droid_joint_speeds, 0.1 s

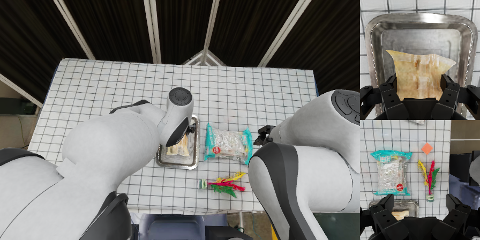R joints -1 -40 0 -154 1 112 46, 322 -251 300, -4 2 -100, -100 4 4, 85. L joints -29 25 0 -127 0 151 -71, 482 -16 41, -1 0 -100, -5 -100 1, 65. Camera 210 -6 865, 37 -2 -93, 2 -100 3

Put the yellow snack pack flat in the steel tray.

[0.00, 0.00, 0.00, 0.00, 0.00, 0.00, 0.00, 0.00, 0.00, 0.00, 0.00, 0.00, 0.00, 0.00, 0.00, 0.24]
